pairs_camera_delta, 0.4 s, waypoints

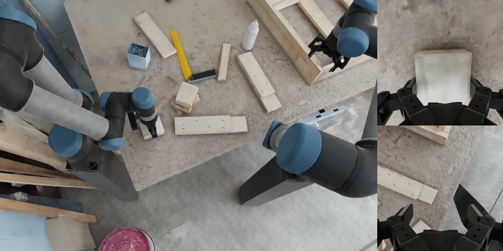R 507 -241 998, -2 39 92, 72 64 -26, 85. L -170 10 1199, -2 39 92, -34 -87 36, 73. Camera 1135, 2 -39 -92

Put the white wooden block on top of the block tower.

R: position x=+0 y=+0 z=+0 | L: position x=+1 y=-10 z=-25 rotation rx=+0.3 ry=+0.2 rz=-0.1 grip=-40
